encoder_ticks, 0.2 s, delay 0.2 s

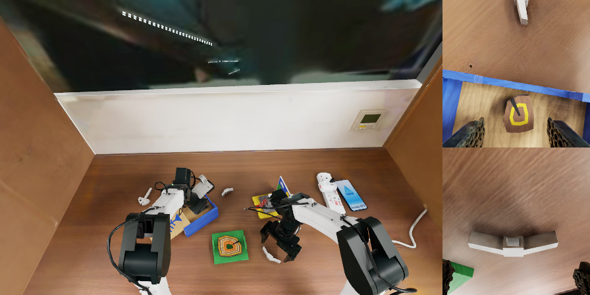R joints 21 101 61 -58 -18 64, 222 -104 51, -25 23 -94, -69 -72 0, 87. L joints -4 106 67 -29 20 40, 408 173 68, 34 -36 -87, -73 -68 -1, 43. Camera -49 68 882, 69 2 -72, 0 -100 -3
2291,3196,2739,1386,1845,2780,87,2007,3258,2815,1720,2275,2507,43

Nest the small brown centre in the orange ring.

2291,3196,2739,1386,1845,2780,88,2006,3262,2809,1728,2274,2506,42
